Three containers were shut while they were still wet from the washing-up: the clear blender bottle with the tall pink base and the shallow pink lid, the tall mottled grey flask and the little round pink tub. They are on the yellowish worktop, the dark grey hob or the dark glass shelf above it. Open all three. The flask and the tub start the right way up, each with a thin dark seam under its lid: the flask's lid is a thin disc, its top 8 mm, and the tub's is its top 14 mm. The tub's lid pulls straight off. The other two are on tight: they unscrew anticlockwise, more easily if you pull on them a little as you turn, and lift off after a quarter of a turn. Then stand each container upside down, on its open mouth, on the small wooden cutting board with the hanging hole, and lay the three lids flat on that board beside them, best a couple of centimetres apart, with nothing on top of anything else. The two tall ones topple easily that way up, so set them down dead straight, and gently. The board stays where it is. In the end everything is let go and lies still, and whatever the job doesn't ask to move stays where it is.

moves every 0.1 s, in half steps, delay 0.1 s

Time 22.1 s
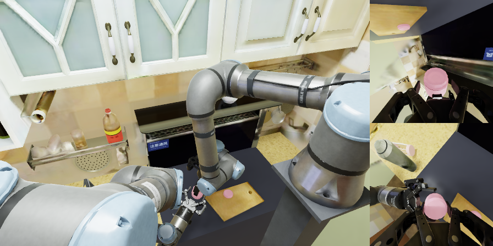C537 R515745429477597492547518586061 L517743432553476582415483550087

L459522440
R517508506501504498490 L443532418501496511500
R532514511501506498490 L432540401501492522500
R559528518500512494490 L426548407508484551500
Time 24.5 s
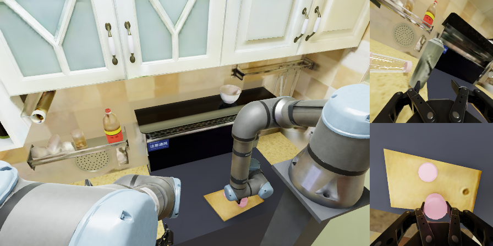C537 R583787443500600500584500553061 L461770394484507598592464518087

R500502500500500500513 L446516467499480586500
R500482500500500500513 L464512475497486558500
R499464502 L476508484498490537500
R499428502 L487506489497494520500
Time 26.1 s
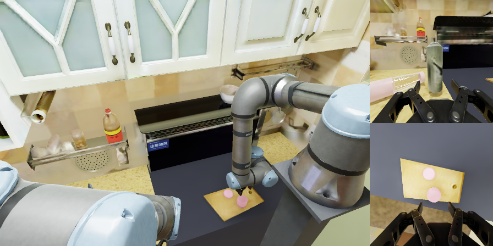C537 R583765442500600500585500553073 L455772390474500597597500526087

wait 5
L499496516
L495496532
L491494558
L487492582
L481492606
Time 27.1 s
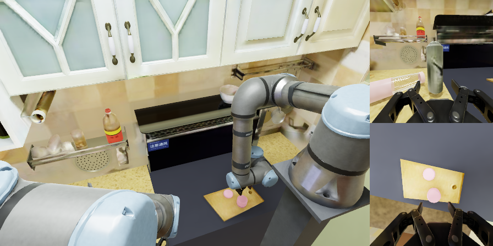C537 R583765443500600500585500553073 L454772393474500597597500526087

L476494623
L473496619
L473496611
L476496591
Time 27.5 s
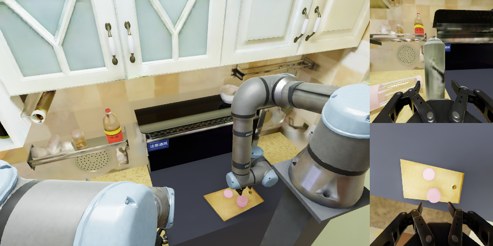C537 R583765443500600500585500553073 L452771406474500597597500526087

L481496574
L487498551
L491498533
L495498521500500500460
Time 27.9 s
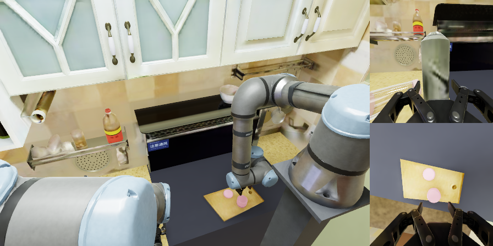C537 R583765443500600500585500553073 L449771415474500597597500526087

L497498514500500500460
L499498510500500500460
L499498508
L500498506500500500460
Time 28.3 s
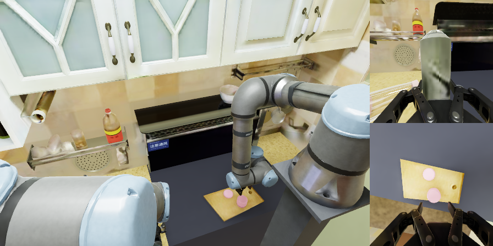C537 R583765443500600500585500553073 L449771417474500597597500526073

L498498506500500500460
L499498504500500500460
L499498504500500500460
hold
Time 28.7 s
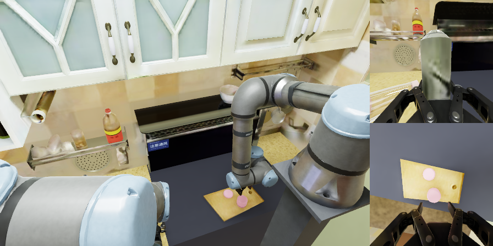C537 R583765443500600500585500553073 L449771417474501597597500526071

hold
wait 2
R491486503500504500488 L502484501
R481472506500506500488 L506468502
R465446516500512500488 L523446508502506501490
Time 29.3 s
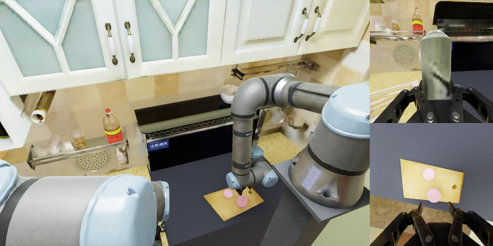C537 R583765443500600500585500553073 L449771417474501597597500526071

R451426526499516502490 L542426512502512501490
R437398536499524504500 L589430524501526503490
R428376543500530506500 L628438533499540502490
R427350547500538506500 L670458540499552504490
